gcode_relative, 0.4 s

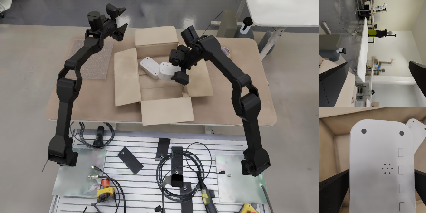R 399 -54 170, 7 54 -84, 100 -5 5, 75. L 692 206 224, 81 -58 -7, 6 -4 100, 86. Camera -152 -21 904, 44 3 -90, 5 -100 -1

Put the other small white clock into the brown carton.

T1 G91 G1 X-3.6 Y6.5 Z-0.7 A-0.1 B0.8 C0.1 S67.0
